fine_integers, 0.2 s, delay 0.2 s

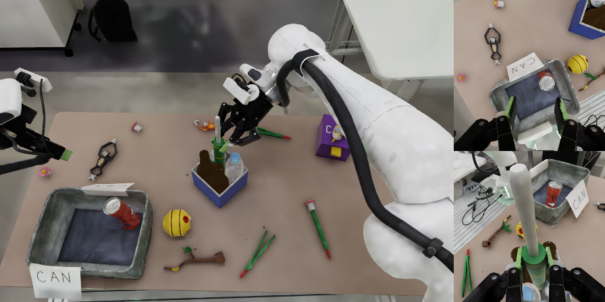R 477 0 241, -53 68 -51, 79 61 -1, 30. L 399 350 349, 19 -29 -94, -51 -85 15, 55. Camera 28 -5 952, 51 -2 -86, -2 -100 0
47663,-23,24102,-9478,-19285,-5332,2972,39892,35014,34925,27885,-7396,3865,5539

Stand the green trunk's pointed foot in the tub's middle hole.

47748,42,22658,-9473,-19309,-5373,4,39906,35016,34917,27891,-7407,3858,5459
